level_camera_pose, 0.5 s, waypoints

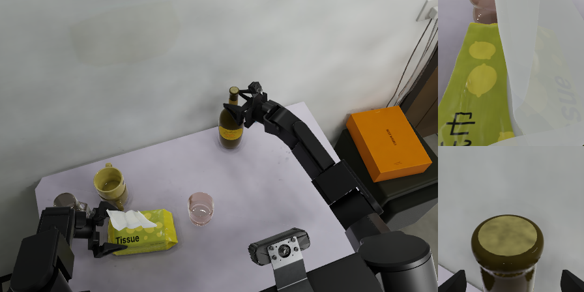R 68 965 789, -75 21 62, 64 0 77, 65. L -251 1128 433, 89 44 12, 15 -3 -99, 99. Camera 1188, 2 84 54, 100 -2 0
R517741447425521562564500577065 L437782358589544512515497401099

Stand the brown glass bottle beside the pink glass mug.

R517741447424521561563500578000 L435773358589544512515497401100
